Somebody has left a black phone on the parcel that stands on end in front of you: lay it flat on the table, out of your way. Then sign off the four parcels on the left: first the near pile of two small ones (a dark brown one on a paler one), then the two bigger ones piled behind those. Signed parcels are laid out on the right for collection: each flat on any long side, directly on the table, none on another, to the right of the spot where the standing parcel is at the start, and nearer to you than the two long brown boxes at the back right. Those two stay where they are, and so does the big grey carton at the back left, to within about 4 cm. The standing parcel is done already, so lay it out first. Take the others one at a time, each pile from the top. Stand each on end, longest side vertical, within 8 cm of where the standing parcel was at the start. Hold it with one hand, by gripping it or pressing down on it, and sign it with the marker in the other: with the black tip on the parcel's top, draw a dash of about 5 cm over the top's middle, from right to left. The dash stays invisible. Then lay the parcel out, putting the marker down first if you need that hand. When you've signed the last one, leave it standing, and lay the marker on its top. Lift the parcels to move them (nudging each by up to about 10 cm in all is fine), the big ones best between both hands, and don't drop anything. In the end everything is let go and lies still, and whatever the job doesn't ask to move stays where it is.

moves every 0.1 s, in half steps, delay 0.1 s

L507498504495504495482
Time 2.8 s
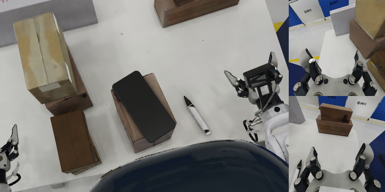C574 R567723341469517593593484534116e611695209 L408720296480515597597520517116e436692160

L515498507488506491482
L522490511480510487488
L529486515477514483500
L533478518475514482500
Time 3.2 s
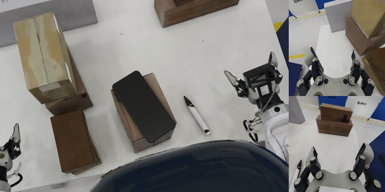C574 R567723341469517593593484534116e611695209 L412721297487528595599512510099e434692161

L535478518473512484500
L537476519471512485500
L537476517468510487500
L539476517468508489500
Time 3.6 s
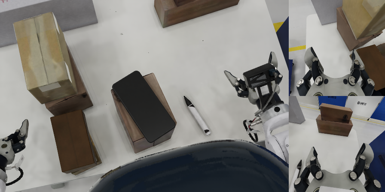C574 R567723341469517593593484534116e611695209 L419719300500550586600500500098e428691168

L541474518467508490500
L542472514465506492500
L542470514464504494500
L544470514466502494500
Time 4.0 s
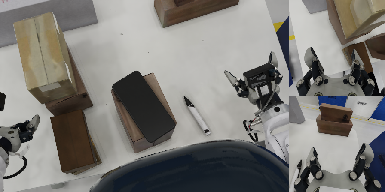C574 R567723341469517593593484534116e611695209 L428716301508572569600491498098e422691182

L542472512466500496500
L547474509464500498500e461462598
L547472509463498502500e408400596
L542472503462496506500
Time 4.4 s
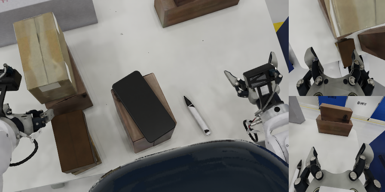C574 R567723341469517593593484534116e611695209 L438712302511588547599486501098e416685202

L531474497462496512500
L538472496462496512500
L538470496464492514500
L540466495466490515500
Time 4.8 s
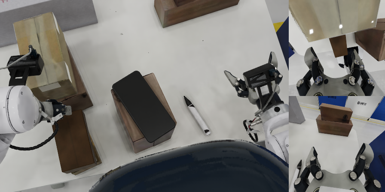C574 R567723341469517593593484534116e611695209 L449707300507598520599491509098e403657222

L548464495466490515500
L559462491466484513500
L570460489468482513500
L587464489482478508500
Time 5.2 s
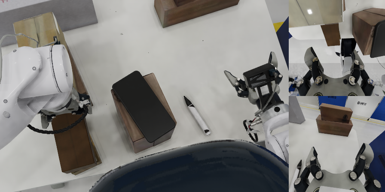C574 R567723341469517593593484534116e611695209 L462701297501600494598501520098e411631240

L598468492493476505500
L599480498511470507500e621328519
L609488506527468508500e630342507
L600500513540468513500e621370501
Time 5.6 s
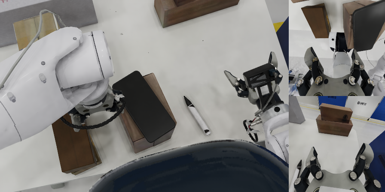C574 R567723341469517593593484534116e611695209 L480697296503599490596500528098e426610248

L589510516549470517500e608406502
L573518521554476525500e607432506
L563524521553480529500e615450508
L549524517547486529500e621460507
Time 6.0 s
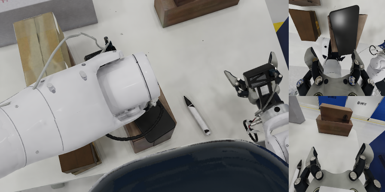C574 R567723341469517593593484534116e611695209 L495698300499599513592496540098e441597249

L540522515541492528500e625468502
L523516509526498520500e597478498
L510510509515500514500
L503502507506500508500
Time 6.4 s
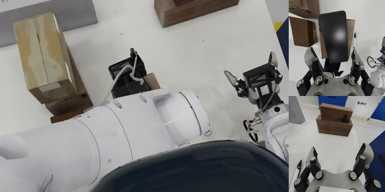C574 R567723341469517593593484534116e611695209 L503702302483592535590500544098e460592250

hold
hold
hold
hold
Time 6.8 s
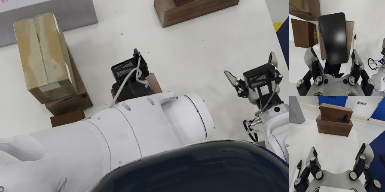C574 R567723341469517593593484534116e611695209 L503702303481591537590501544098e463592250

L497512505
L493524511
L492530508
L495524505500502500500
L497518503
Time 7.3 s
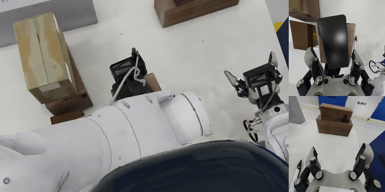C574 R567723341469517593593484534116e611695209 L502705305481591537590501544098e463594251

L497518503e510504502
L497518503e510504502
L495514505
L497514505
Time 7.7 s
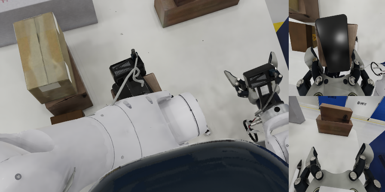C574 R567723341469517593593484534116e611695209 L501709305481591537590501543098e464596252

L500510502498500498465
L500506500498500498465
L498502500500500500477
L498504498500500500483
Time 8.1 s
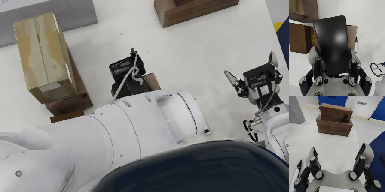C574 R567723341469517593593484534116e611695209 L501710306482591538590500543081e464597253

L498504498500500500483
L498504498500498500483
L498504498
L498504498
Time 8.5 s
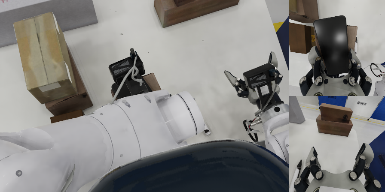C574 R567723341469517593593484534116e611695209 L501710306482591538590500543081e464596252

L498502498
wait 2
L492486492498502502490
L480470487498506502490
L453464473500512500490
L429462467504518499490
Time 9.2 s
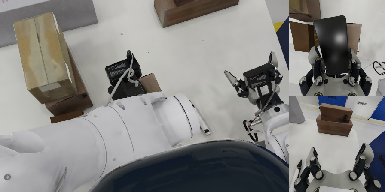C574 R567723341469517593593484534116e611695209 L498708303483591537591501540081e460594251

L409474459502520498490
L402482455500520500490
L397494456500520500490e417468448
L396502460502520500490
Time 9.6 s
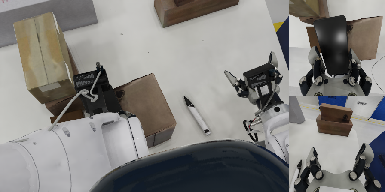C574 R567723341469517593593484534116e611695209 L480704295489591539597501526081e444586242

L394514461502518500490
L395520466500518500490
L396532470500518500490e423512460
L395538476502516500490e426522465
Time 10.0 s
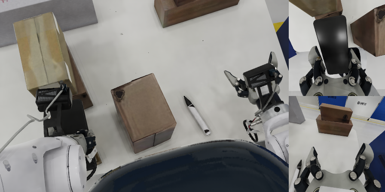C574 R567723341469517593593484534116e611695209 L459708287495591541600501510081e431584234

L401550477500514498490
L402556482500516500490
L401564492500516500490
L404570497500514500490
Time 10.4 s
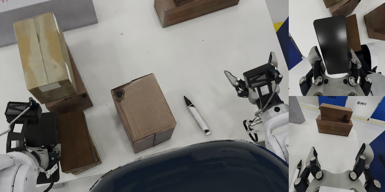C574 R567723341469517593593484534116e611695209 L440719282502591541600500495081e420590231

L409576504502514502490e458564513
L416580508502516502490e460572513
L423584513502514500490
L426588518502514500490
